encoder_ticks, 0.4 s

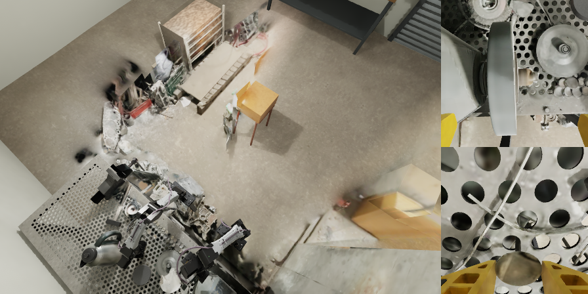R joints 7 130 105 -67 0 68, 423 -175 37, -4 0 -100, -87 -49 4, 33. L joints -17 77 98 -84 -6 -13, 273 170 312, 47 -2 -88, -3 -100 0, 94. Camera 78 199 1639, -31 -25 -92, -63 78 0
2128,3525,3238,1281,2051,2819,33,1858,2922,3158,1098,1975,1905,94

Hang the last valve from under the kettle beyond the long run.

2130,3484,3417,1109,2054,2819,0,1858,2922,3158,1098,1975,1905,94
